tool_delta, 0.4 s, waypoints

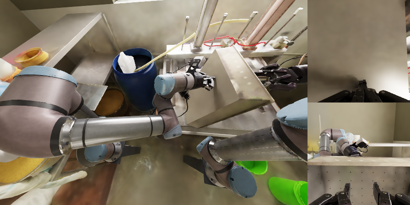R 436 327 279, -98 17 10, 10 1 100, 46. L 273 360 323, 86 34 37, -39 0 92, 0. Camera 768, -7 88 48, 100 8 0

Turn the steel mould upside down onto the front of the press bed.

R490500482500500500499 L479465564501500500501
